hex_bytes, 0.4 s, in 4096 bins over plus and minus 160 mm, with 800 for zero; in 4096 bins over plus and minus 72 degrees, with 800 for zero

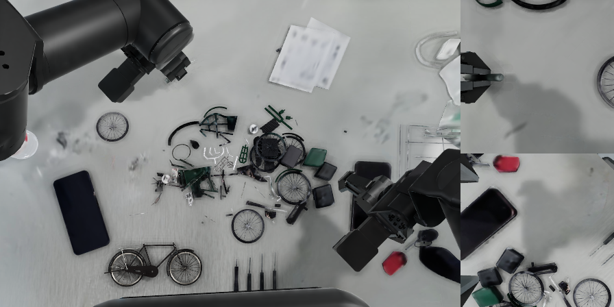R 283 764 59, 0 100 0, -69 0 72, 106. L -80 823 354, 13 98 12, -68 0 73, 9. Camera 854, 4 98 21, 100 -4 0

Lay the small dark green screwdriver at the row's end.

80080080080080080000C7E08017657FE801806FFF
